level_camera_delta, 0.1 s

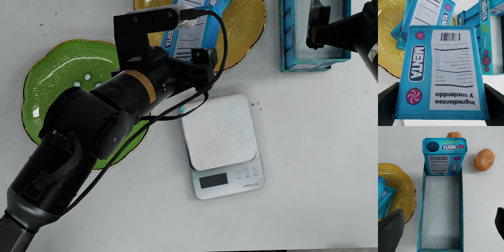R 211 554 164, -2 77 64, 100 -3 6, 99. L -20 590 98, 42 81 42, 89 -45 -2, 80. Camera 805, -2 100 0, 100 2 0

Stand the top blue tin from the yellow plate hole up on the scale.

R500500500500500500501 L506503477480486489490
